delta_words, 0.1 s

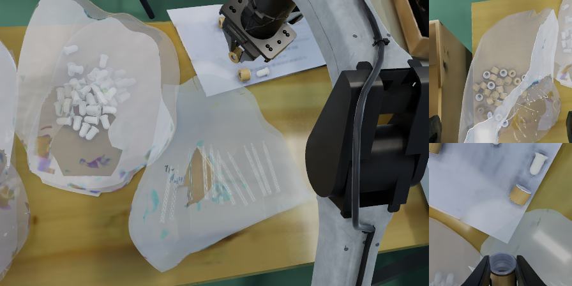R 150 601 482, -8 98 16, 72 17 -67, 20. L -319 394 242, -4 87 49, 100 0 8, 98. Camera 707, 16 88 46, 98 -18 0

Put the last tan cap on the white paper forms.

R right 22 down 9 away 42 tipaway 1 cw 24 tipleft 6 close 6 L right 0 tipaway 0 open 1
